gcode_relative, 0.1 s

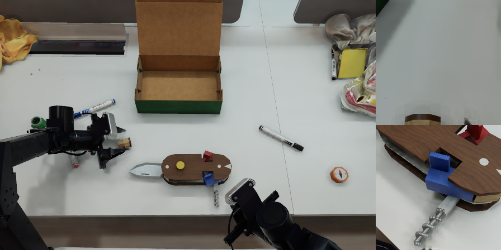R 178 -117 86, 56 52 -64, 66 -75 -3, 0. L 366 177 33, 26 -82 -50, -96 -28 -3, 50. Camera -2 -2 848, 46 -1 -89, 1 -100 1

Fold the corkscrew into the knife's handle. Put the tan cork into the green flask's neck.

T2 G91 G1 X-0.8 Y2.4 Z2.2 A-0.2 B-0.2 C0.3 S49.7
